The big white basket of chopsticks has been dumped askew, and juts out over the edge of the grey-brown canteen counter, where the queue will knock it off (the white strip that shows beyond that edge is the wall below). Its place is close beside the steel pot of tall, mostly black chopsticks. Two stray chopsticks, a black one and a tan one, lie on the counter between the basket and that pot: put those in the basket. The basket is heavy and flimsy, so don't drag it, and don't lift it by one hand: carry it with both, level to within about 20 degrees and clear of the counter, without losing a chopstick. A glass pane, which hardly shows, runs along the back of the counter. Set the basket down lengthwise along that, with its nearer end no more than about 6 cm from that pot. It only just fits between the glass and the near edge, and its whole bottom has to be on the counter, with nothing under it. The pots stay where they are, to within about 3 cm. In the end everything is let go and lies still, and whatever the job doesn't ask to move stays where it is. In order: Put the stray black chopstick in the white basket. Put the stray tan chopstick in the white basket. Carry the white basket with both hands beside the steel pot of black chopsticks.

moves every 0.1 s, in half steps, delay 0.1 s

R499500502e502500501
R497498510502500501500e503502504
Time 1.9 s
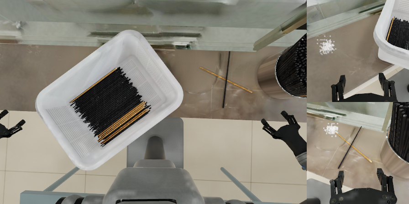C588 R605664242470557577594502535072e590657127 L362669243541558570588496453073e383633133

R494496522505500503500e505504509
R489494532508500506500e507508512
R487492540510502507500e512510517
R485490548510502507500e514510522
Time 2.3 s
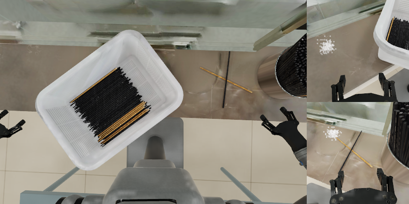C588 R603663247469553579594503535072e591658129 L362669243541558570588496453073e383633133

R479488557512502508500e516512526
R477488562511502510500e519512529
R473488565510502512500e520512532
R472488567509504513500e521514535
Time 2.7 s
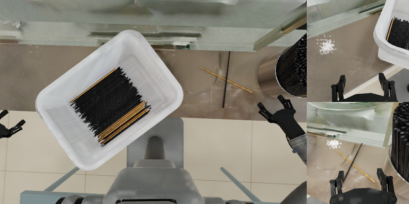C588 R600660259468544584594506533072e594661134 L362669243541558570588496453073e383633133

R469492567508506515500e518514536
R468494567506506514500e519512538
R464498565504506515500e522510542
R462504564500506513500e523506544
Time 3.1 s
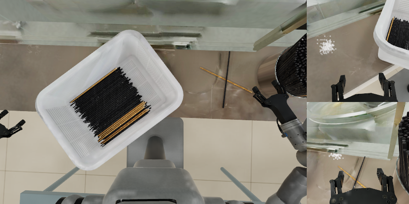C588 R594659273468536588595514528072e598663141 L362669243541558570588496453073e383633133

R461510561496506513500e525504545
R460516556494506513500e524502547
R459524551490508511500e522500546
R458530544487508509500e522498546
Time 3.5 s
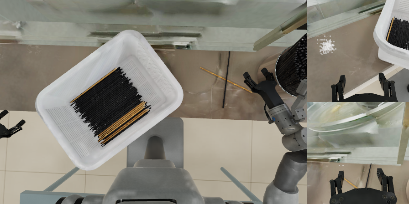C588 R586661285470536589594525522072e603664150 L362669243541558570588496453073e383633133

R460536536484506506500e522496546
R462544528481506502500e522492546
R465550521479506498500e521490544
R469554514477506498500e521488544
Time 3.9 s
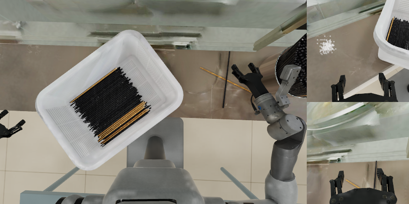C588 R579670292474546585594530512072e607662159 L362669243541558570588496453073e383633133

R475556506476506495500e520486541
R480558495474506490500e517484537
R486560487473506487500e517484535
R491556482475504488500e516482532
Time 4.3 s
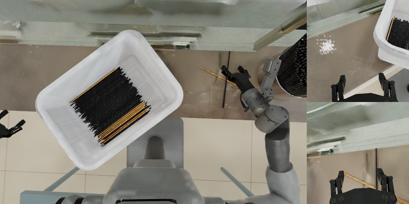C588 R575682292482562576596527501072e611660167 L362669243541558570588496453073e383633133

R497554479476504486500e515482529
R506552474475504483500e514482527
R510546471477504484500e513482524
R513538473479504483500e510482520
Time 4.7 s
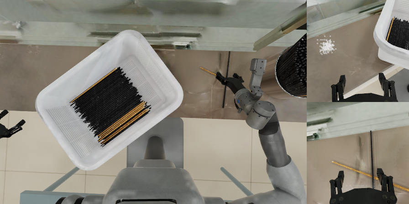C588 R575694286491577564598517493072e614656172 L362669243541558570588496453073e383633133

R516534472481504484500e509484518
R517526475485502486500e507486512
R517522479488502488500e506488510
R513518482489502490500e505490509
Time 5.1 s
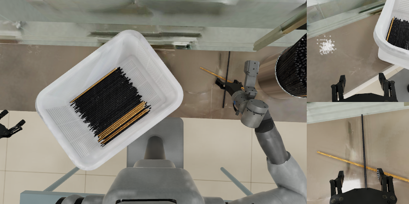C588 R578701280502585552599504489072e616653176 L362669243541558570588496453073e383633133

R511512486492502494500e504492506
R508504493495500496500e503494504
R505502498e501498503
hold
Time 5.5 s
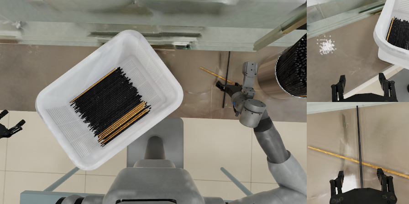C588 R579702278505587549599501489072e616652177 L362669243541558570588496453073e383633133

hold
hold
hold
R501504498500500500460
R501508498500500500460
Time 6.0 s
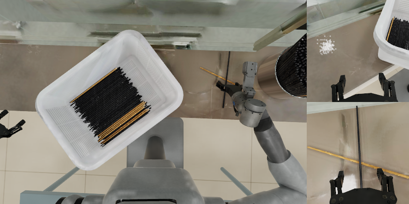C588 R580703278505587549599500489066e617652177 L362669243541558570588496453073e383633133

R499510497500500500460e512474503
R498508499500502500476e514470507
R504504500499500497488
R500506500
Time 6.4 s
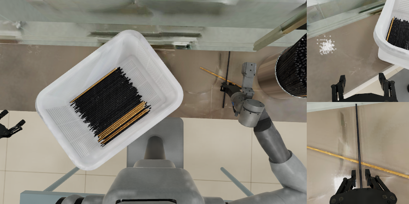C588 R580704278506587549599500488019e618649177 L362669243541558570588496453073e383633133

R500506500
R500506500
R498508499e505484503
R498510499e507482503
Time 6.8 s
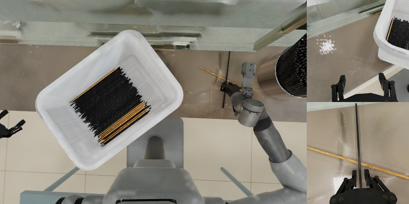C588 R580705278506587549599500489017e618648177 L362669243541558570588496453073e383633133

R503506499
R502504501
R500506500
R500506500
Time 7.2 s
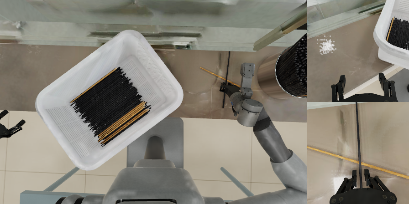C588 R580706278506587549599499489017e619646178 L362669243541558570588496453073e383633133

hold
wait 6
R500502500500502500495
R500504500500502500495
R501506498500500500493
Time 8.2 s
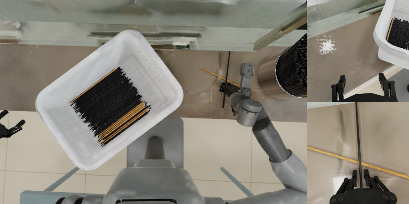C588 R580707278506587548599500488015e619647178 L362669243541558570588496453073e383633133

R500502500500500500494
R503500499500500500495
R502500501500500500495
R502498501500500500495
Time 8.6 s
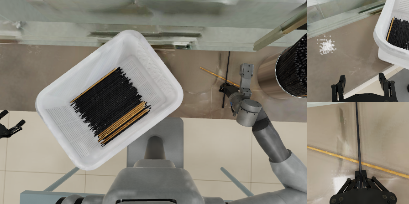C588 R579708278505587548599500488005e619647177 L362669243541558570588496453073e383633133

hold
hold
R502498501500500500506
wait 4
R493496501501498503500e501500498
R477480502501494512500e503494495
R453458500502488523500e507484490
R434432499507480532500e510476485
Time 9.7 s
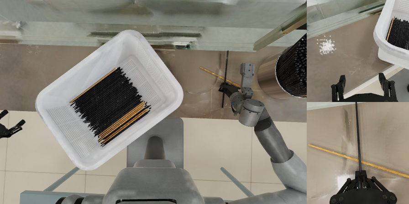C588 R576705278498587549599507491005e619646177 L362669243541558570588496453073e383633133

R415410492508474539500e511470483
R400390481507470541500e512466484
R391374467509464542500e511462487
R388364452509460542500e511460487
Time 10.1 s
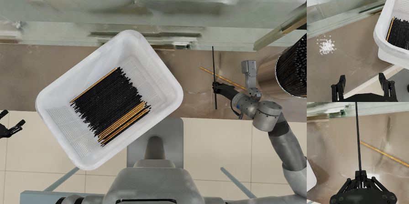C588 R556684275463579549592536512005e621640174 L362669243541558570588496453073e383633133

R391366436505460540500e509462491
R402376428505460536500e507466495
R417396429504464529500e505470498
R441424438502472519500e504478500
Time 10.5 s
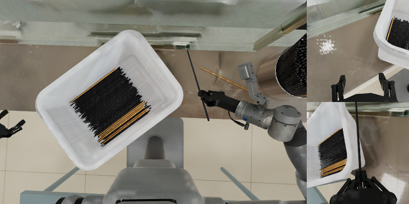C588 R534657262429561535570560539005e623633172 L362669243541558570588496453073e383633133

R466456459500484509500e502486501
R486484484500494504500e502494501
R495500496
hold
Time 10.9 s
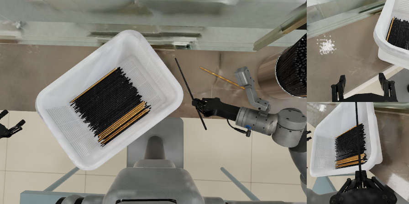C588 R528648255422555528562564546005e623630172 L362669243541558570588496453073e383633133

hold
hold
Re500500500
R500500504499502502500e500502500
R500498509499502506500e499510502
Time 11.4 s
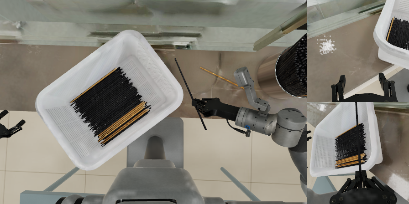C588 R528649255422555528562564546005e623630172 L362669243541558570588496453073e383633133

R504496515500504509500e497516501
R503496521499506511500e496522500
R501496525498506513500e494528504
R500496527499506515500e493532505
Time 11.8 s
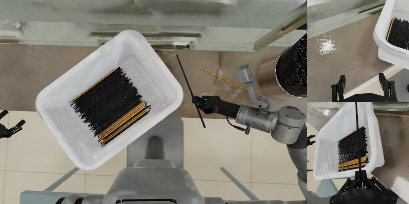C588 R528648258419551530559568543005e623633172 L362669243541558570588496453073e383633133

R497494530500506518500e492536507
R491496531499506520500e489540513
R486498533499504520500e486544520
R478498532499502520500e484546528
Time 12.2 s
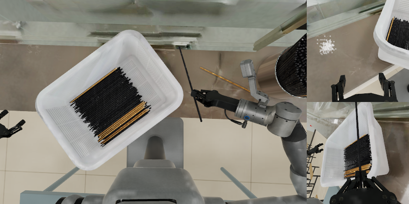C588 R527648264415540533551575541005e621641175 L362669243541558570588496453073e383633133

R467496531498498521500e481544535
R455496529498496521500e479544543
R444498528499494520500e476542550
R431498522500490518500e472538558
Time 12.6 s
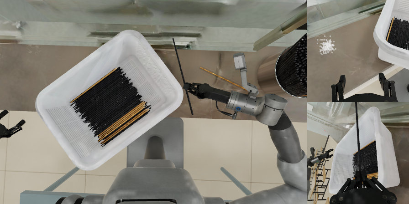C588 R518648270408526530537583541005e616651183 L362669243541558570588496453073e383633133

R421498517501486516500e470532566
R409498509502482514500e467526573
R399500502502480510500e463518580
R392502494504476506500e461510585
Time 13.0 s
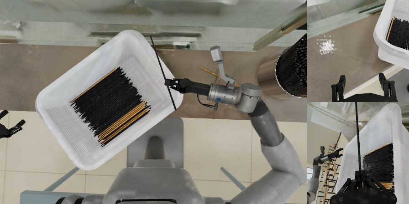C588 R502649272404518521526586544005e611656195 L362669243541558570588496453073e383633133

R388504483505474503500e457500588
R385510475508474497500e455488587
R386518465510472494500e455478587
R391526458511472487500e452468586
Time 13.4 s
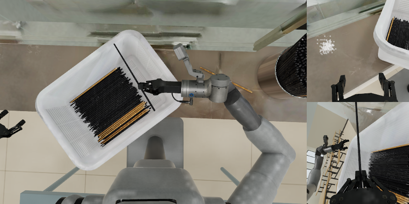C588 R479651268401517504516584552005e602656212 L362669243541558570588496453073e383633133

R402536455512472484500e451458583
R412546453516472481500e451448578
R426558455518472476500e450442571
R441566460520474472500e451436565
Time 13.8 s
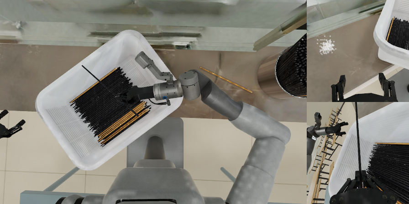C588 R459659258405529486514577562005e592647228 L362669243541558570588496453073e383633133

R458572468522476473500e452430557
R475578479523478471500e454428549
R492580489524482469500e456428541
R504576502524484469500e457428533
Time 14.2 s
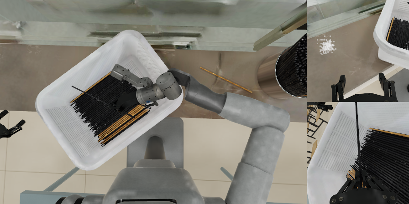C588 R452675252416549477516563576005e582634239 L362669243541558570588496453073e383633133

R516572512524484469500e458428526
R524566523525486472500e462432519
R533560529524490474500e467438513
R535550533521492475500e469444509
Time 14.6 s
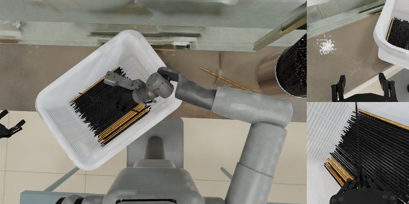C588 R456691254433571479519544588005e574620244 L362669243541558570588496453073e383633133

R536540535518492477500e472450507
R534530536515494483500e477458502
R529524532513496486500e484466501
R524516525510498489500e487476500
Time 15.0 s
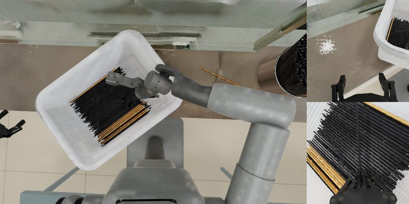C588 R462697259442580484519533592005e569612245 L362669243541558570588496453073e383633133

R513508515505500494500e491484500
R505502509e496494500
R502500505
R502500505
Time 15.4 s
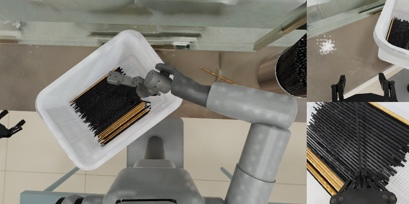C588 R464699261446583486520529594005e568609245 L362669243541558570588496453073e383633133

R502500505
R500498504
hold
R501498503501500498519
R502496501501500498519
R498496499500500500514
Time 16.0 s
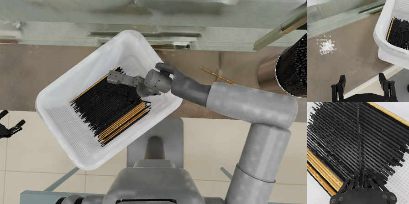C588 R464699262446583486520528594016e568609245 L362669243541558570588496453073e383633133

hold
hold
hold
hold
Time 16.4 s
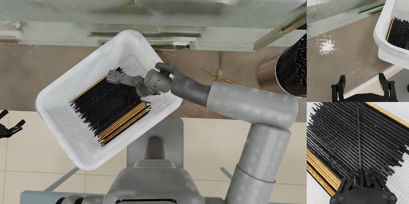C588 R464698262446583487520528594024e568608245 L362669243541558570588496453073e383633133

R503492499501498503500e507500499
R509474500502494505500e525504494
R521446508505492509500e548506488
R534424517506492512500e568510480
R554408526510492512500e581512470
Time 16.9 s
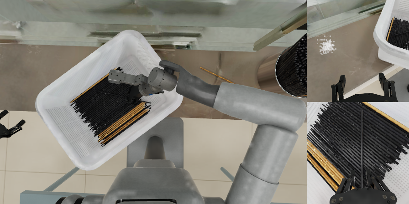C588 R467691263444581486514527595024e575609243 L362669243541558570588496453073e383633133

R573400538517496511500e591514460
R590398544521500508500e595516451
R603402548522504504500e590516443
R614408549524510501500e583516438
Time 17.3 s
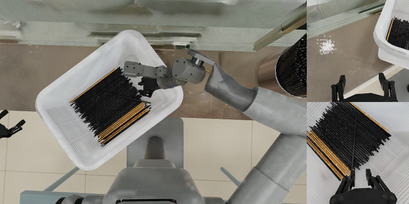C588 R484671271440580494510515598024e592612235 L362669243541558570588496453073e383633133

R614418544523514498500e573514437
R604432537520514496500e558510444
R583450527515512496500e542506456
R551470514508508497500e525504472
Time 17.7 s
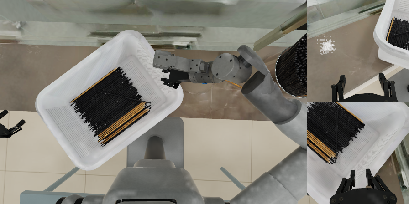C588 R506656279443581512519499598024e605614224 L362669243541558570588496453073e383633133

R521490503e511504487
R504500500
hold
hold
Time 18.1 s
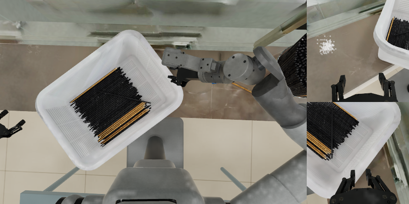C588 R510653281444581515521496598024e608615221 L362669243541558570588496453073e383633133

hold
R508508506500502500500e504506497
R531524519499506497500e508516493
R559550535498510495500e514526485
R589574545495516491500e518534477
R617598543494518486500e521540470
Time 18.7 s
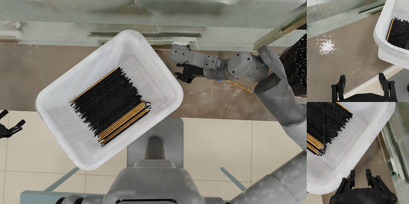C588 R519660286447583518526495597024e610618219 L362669243541558570588496453073e383633133

R637616533489520481500e521544466
R653628514486520478500e521542461
R659628497484518474500e520536459
R657620478482516473500e519530460
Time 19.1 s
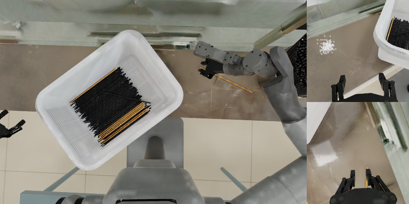C588 R548683291464591518537496593024e614626212 L362669243541558570588496453073e383633133

R637600469482514478500e515522465
R610576467486510482500e512516470
R567546477492506489500e507508481
R525518490495504496500e503504495
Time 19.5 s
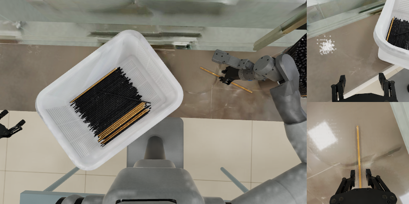C588 R575702285480597510545500589024e617630206 L362669243541558570588496453073e383633133

R507504499
hold
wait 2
R500506500500500500492
R498510499500498500492
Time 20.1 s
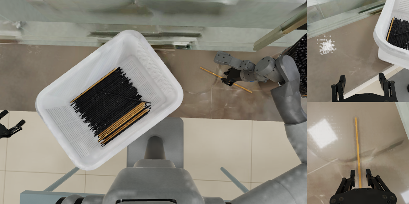C588 R576703285481598510546500589023e617631205 L362669243541558570588496453073e383633133

R497510501500498500495
R499510502
R500510500e501486503
R500508500e501484503
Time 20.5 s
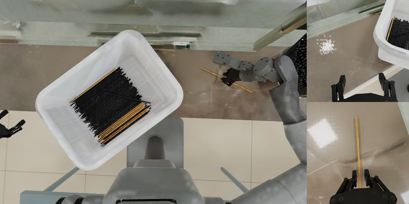C588 R575705285481598509545500589017e617631205 L362669243541558570588496453073e383633133

R505502503
R503504504
R502506501
R500508500
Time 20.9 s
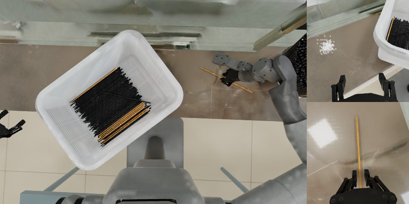C588 R575706285481598510545500589017e617629206 L362669243541558570588496453073e383633133

R500508500
R500508500e501488503
R498508499e501488503
R504502502
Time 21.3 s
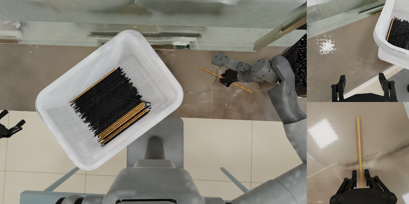C588 R575708285481598509545501589017e617629206 L362669243541558570588496453073e383633133

R503504504
R501504503
hold
hold
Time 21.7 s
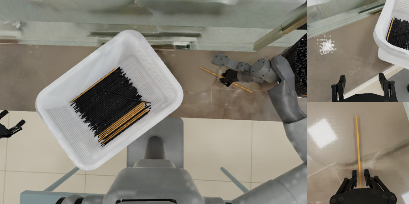C588 R575708285481598510545500589017e617628206 L362669243541558570588496453073e383633133

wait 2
R498504499500500500495
R499506497500500500495
R499508497499500502494
R499506497499500502495
R500506496498500499495
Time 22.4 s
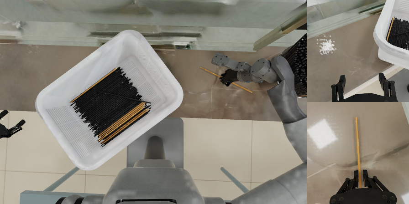C588 R575709286481598510545499589009e617629206 L362669243541558570588496453073e383633133

R500504496498500499495
R500504496498500499495
R500504496
R500504496
R500504496498500499506
R500504496
R502502496
R502504496
R502504496
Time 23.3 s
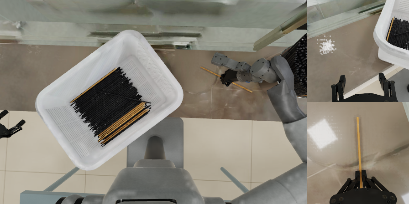C588 R575709286481598510545500589005e617629206 L362669243541558570588496453073e383633133

R502504496
R502504496
R502504496
R477480511505492503500e498498504
R408412538523470511500e495488515
R323314563549440519500e488474530
R265232548568416520500e482458542
